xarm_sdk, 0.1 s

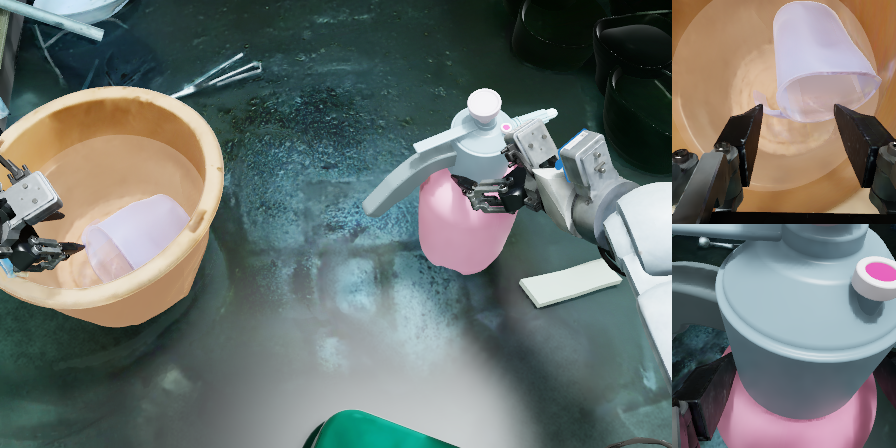R 700 -214 251, 68 45 -58, 60 -80 8, 81. L 606 290 256, 43 -34 -83, -80 -57 -18, 47. Camera 95 -18 1179, 49 -1 -87, -3 -100 0
right.set_servo_cartesian([699.8, -214.1, 251.1, 171.7, -54.0, 43.4])
right.set_gripper_position(683)
left.set_servo_cartesian([605.6, 290.4, 256.1, -167.5, -31.4, -61.2])
left.set_gripper_position(392)

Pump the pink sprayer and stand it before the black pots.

right.set_servo_cartesian([721.9, -235.9, 263.5, 171.8, -55.4, 40.6])
right.set_gripper_position(423)
left.set_servo_cartesian([608.0, 298.6, 253.1, -167.1, -30.8, -60.8])
left.set_gripper_position(386)
